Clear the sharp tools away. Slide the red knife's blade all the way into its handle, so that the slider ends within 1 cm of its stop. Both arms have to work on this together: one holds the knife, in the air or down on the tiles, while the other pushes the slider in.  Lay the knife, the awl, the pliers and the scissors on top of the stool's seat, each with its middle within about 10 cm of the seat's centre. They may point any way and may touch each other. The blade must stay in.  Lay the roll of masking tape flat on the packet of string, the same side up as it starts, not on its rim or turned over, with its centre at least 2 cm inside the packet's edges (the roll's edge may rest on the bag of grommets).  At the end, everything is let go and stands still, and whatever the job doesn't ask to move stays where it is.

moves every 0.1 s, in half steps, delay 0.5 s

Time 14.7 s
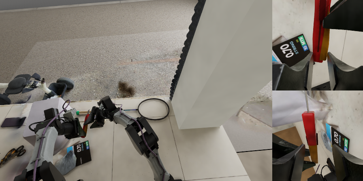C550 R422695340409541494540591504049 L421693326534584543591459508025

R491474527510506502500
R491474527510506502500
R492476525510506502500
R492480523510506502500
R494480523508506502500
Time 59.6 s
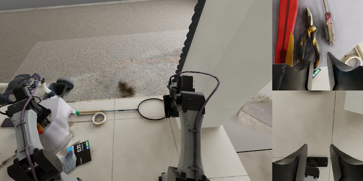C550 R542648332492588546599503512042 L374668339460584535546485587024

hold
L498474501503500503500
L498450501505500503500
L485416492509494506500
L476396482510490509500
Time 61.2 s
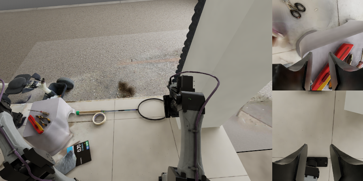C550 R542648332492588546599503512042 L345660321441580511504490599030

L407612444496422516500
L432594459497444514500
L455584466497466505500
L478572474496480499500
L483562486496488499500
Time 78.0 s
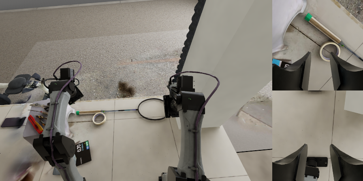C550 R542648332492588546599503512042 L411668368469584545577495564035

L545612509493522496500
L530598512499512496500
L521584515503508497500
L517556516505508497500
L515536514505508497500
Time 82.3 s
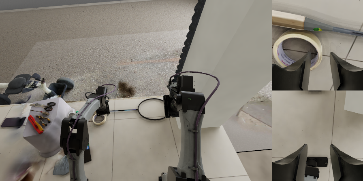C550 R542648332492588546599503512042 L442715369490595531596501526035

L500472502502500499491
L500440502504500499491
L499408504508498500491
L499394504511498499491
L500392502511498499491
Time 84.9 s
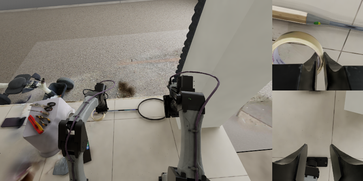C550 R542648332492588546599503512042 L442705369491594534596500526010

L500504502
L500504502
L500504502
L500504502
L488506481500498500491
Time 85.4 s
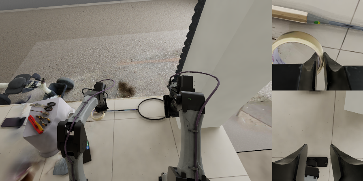C550 R542648332492588546599503512042 L442703369491593535596500526010

L475506461498496500491
L463510415
L457508391
L450508368502498500491
L449506366
L449512364
L450516360504504499491
L456522376
L463528390500506500491
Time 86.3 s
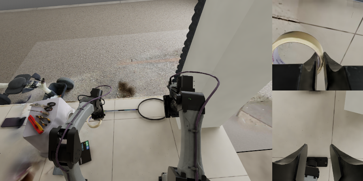C550 R542648332492588546599503512042 L437704353490595530596501529010

L475546424498508500491
L484562449496508499491
L493572478498508500491
L501572494500508500491
L501562506504506499491
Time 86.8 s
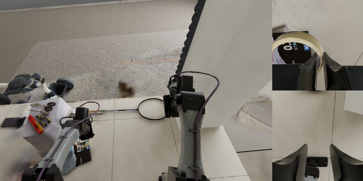C550 R542648332492588546599503512042 L427703323489594532595501531010

L500556510504506499491
L500554510
L501556506
L501548502
L502538499
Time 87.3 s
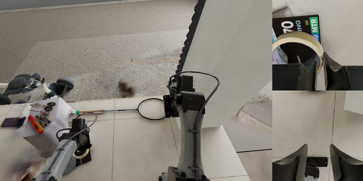C550 R542648332492588546599503512042 L425712313490595530596501529010

L502530499496504499519
L501528496496504499519
L502528492494504499516
L500528492494504501500
L502528492494504501500
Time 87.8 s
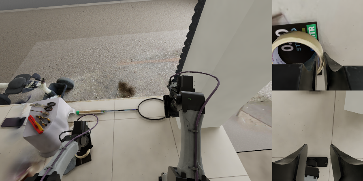C550 R542648332492588546599503512042 L425717314490594533596500528010

L500528492494502499500
L500528492494502499500
L500514492494502499500
L502498490494504501500
L502500490494504501500
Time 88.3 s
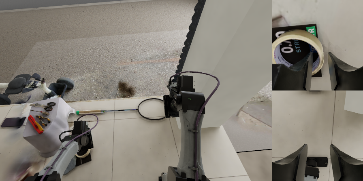C550 R542648332492588546599503512042 L425717315490593534596500528028

L500500492494502499500
L499502496
L499504496
L500504498
L500504498
L500504498
L502504499
L502504499
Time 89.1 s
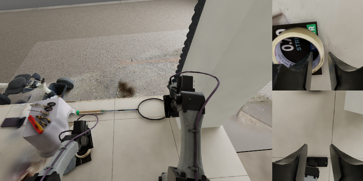C550 R542648332492588546599503512042 L425716314490594533596501528028

L500504498
L500504498
L500504498
L500504498
L500504498
L502504499
L502504499
L500504498
L500504498
L500504498
L500504498
L500504498
L500504498
L502504499
L500504498
L500504498
L500482498
L502460499
L501418504500504500500
L501388506502504500500
L500378510504502501500
L499386512504502501500
L499420504
L499448498494502501500
L498482491490502500500
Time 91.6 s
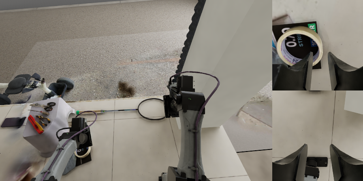C550 R542648332492588546599503512042 L425707317490593535596500528028

L499506489490502500500
L500516492490502500500
L501516496492502500500
L500516498492502500500
L500516500494502501500
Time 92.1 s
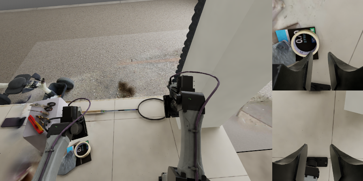C550 R542648332492588546599503512042 L424683322489589544596498527028

L498514501
L497514503
L498514501
L500514502
L500514502
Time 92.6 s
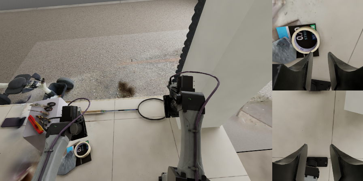C550 R542648332492588546599503512042 L424684321489590542596499527028

L500514502
L497514503
L498514501
L498514501
L500514502
L500514502
L500514502
L497514503
L498514501
L498512501
L500510502
L500510502
L500510502
L500510502
L500510502
L498510501
L498506501
L500504502
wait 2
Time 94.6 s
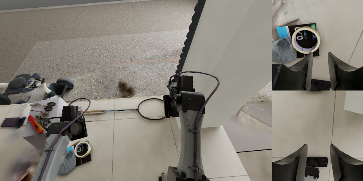C550 R542648332492588546599503512042 L424684321489591540596499527028

hold
hold
hold
hold
hold
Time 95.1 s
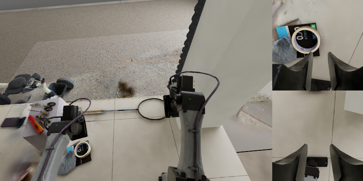C550 R542648332492588546599503512042 L424685321489591539596500527028

done
